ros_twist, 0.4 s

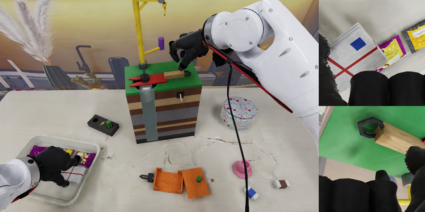R 578 -66 326, -6 42 -90, -99 -15 0, 30, tips -33 -125 207, -19 -154 204, -30 -119 117, -5 -123 123, 0 -119 94. L 353 306 78, -4 -13 -99, 99 -16 -2, 47, tips -17 109 223, -6 163 212, -11 112 130, -3 124 111, 16 121 105. Camera 71 -10 673, 69 2 -72, -2 -100 -4

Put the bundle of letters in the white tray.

right_twist: {linear: {x: 0.000, y: 0.000, z: 0.000}, angular: {x: 0.00, y: 0.00, z: 0.00}}
right_gripper: {position: 0.031}
right_thumb: {thumb_x: 0.000, thumb_y: 0.000, thumb_z: 0.000}
right_index: {index_x: 0.000, index_y: 0.000, index_z: 0.000}
right_middle: {middle_x: 0.000, middle_y: 0.000, middle_z: 0.000}
right_ring: {ring_x: 0.000, ring_y: 0.000, ring_z: 0.000}
right_little: {little_x: 0.000, little_y: 0.000, little_z: 0.000}
left_twist: {linear: {x: -0.004, y: 0.075, z: -0.096}, angular: {x: 0.05, y: -0.04, z: -0.10}}
left_gripper: {position: 0.000}
left_thumb: {thumb_x: 0.000, thumb_y: 0.000, thumb_z: 0.000}
left_index: {index_x: 0.000, index_y: 0.000, index_z: 0.000}
left_middle: {middle_x: 0.000, middle_y: 0.000, middle_z: 0.000}
left_ring: {ring_x: 0.000, ring_y: 0.000, ring_z: 0.000}
left_little: {little_x: 0.000, little_y: 0.000, little_z: 0.000}
